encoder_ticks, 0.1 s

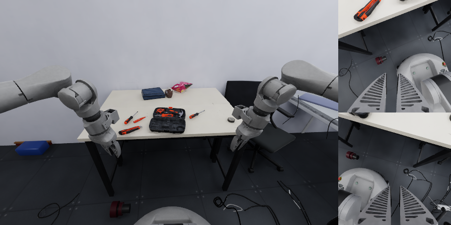R joints 0 -69 -69 -98 130 -79 -48, 352 -309 110, 16 6 -98, 34 -94 0, 22. L joints 1 71 72 -108 -142 72 60, 324 272 111, 16 -6 -98, -34 -94 0, 29. Base. Camera -117 27 615, 85 -2 -53, -2 -100 0
2045,1264,1259,931,3525,1147,1507,22,2055,2854,2867,823,432,2862,2733,29,0,0,2048

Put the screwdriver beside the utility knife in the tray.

2045,1264,1259,931,3525,1147,1507,22,2055,2854,2866,823,432,2861,2733,30,10,3,2047
